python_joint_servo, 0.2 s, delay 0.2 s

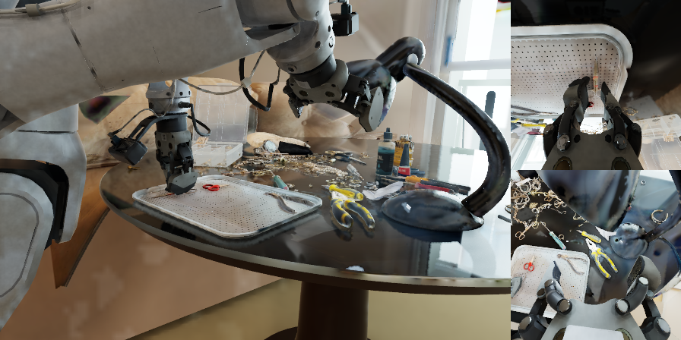R joints -109 -79 124 -133 -51 -30 63, 350 -339 161, 77 23 -59, 28 -96 -2, 121. L joints -9 -106 39 -96 53 -42 -35, 205 -67 15, 5 1 -100, -13 99 1, 18. Camera -97 -686 198, 62 76 -21, 78 -63 1
right.servo_j([-1.898, -1.381, 2.167, -2.329, -0.886, -0.517, 1.095])
right.gripper.move(0.121)
left.servo_j([-0.158, -1.843, 0.675, -1.670, 0.933, -0.729, -0.605])
left.gripper.move(0.018)

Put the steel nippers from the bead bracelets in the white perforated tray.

left.servo_j([-0.257, -1.808, 0.597, -1.756, 0.841, -0.762, -0.642])
